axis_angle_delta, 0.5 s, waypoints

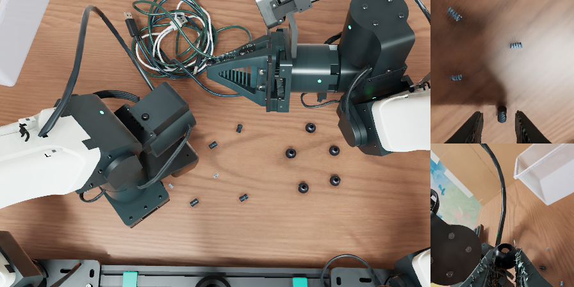R 252 1 188, 3 100 -4, 81 -5 -58, 14. L 131 114 30, -1 0 -100, -78 -62 1, 26. Camera -8 -9 685, 32 2 -95, 3 -100 -1

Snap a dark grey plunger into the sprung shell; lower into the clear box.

right position: 0.0 0.0 0.0; rotation: 0.36 -0.86 0.37 0.1; gripper: 0.7
left position: 0.0 -0.2 -1.3; rotation: 0.79 -0.03 0.61 0.6
